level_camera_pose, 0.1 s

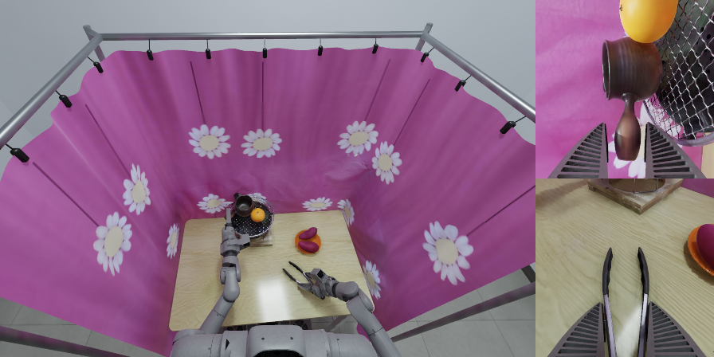R 211 1284 425, -46 78 42, 66 -1 75, 60. L -185 1072 686, -15 14 98, -3 99 -15, 53. Camera 1307, 1 75 66, 100 -2 0
R553821356454578542566499575060 L454768421485514598497599485053

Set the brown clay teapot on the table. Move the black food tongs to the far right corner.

R553821356454578542566500575019 L454768422485514598497599485010
